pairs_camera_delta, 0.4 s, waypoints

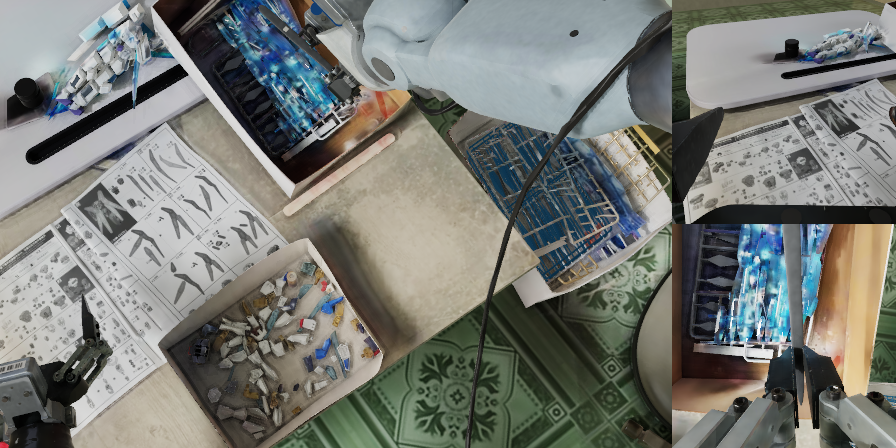R 6 -176 987, -22 -4 98, 68 -73 12, 7. L -323 88 881, -24 -80 56, 97 -24 7, 101. Camera 1245, 0 -33 -94

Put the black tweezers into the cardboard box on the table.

R: position x=+4 y=-37 z=+42 rotation rx=+2.8 ry=+5.1 rz=+9.6 grip=-7
